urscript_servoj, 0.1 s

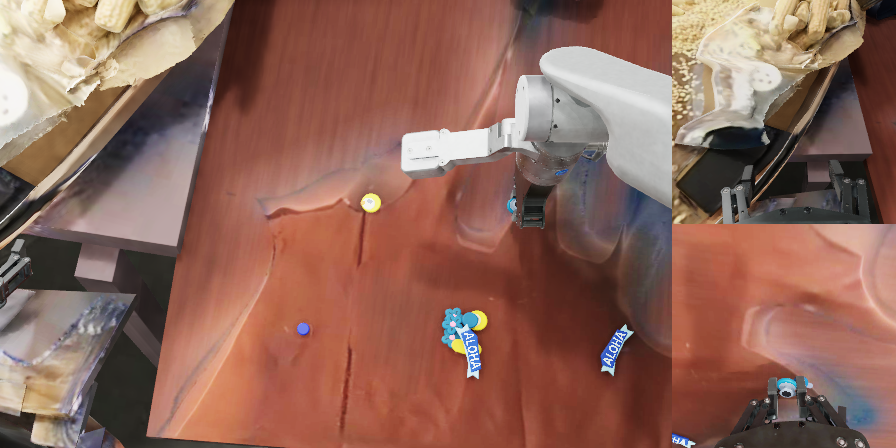R joints 74 41 -102 -75 20 42 55, 457 -241 44, 0 0 -100, 98 -20 0, 17. L joints 4 15 -21 -116 13 54 -51, 464 314 201, 78 -23 -57, -29 -96 -1, 70. Camera 119 36 1151, 30 -6 -95, -19 -98 0
servoj([1.2958, 0.7110, -1.7887, -1.3101, 0.3572, 0.7392, 0.9515]) # right
rq_move(194) # right
servoj([0.0662, 0.2653, -0.3638, -2.0324, 0.2236, 0.9448, -0.8963]) # left
rq_move(0) # left

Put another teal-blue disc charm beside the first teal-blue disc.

servoj([1.2410, 0.6273, -1.7696, -1.1246, 0.3827, 0.6982, 0.9321]) # right
rq_move(243) # right
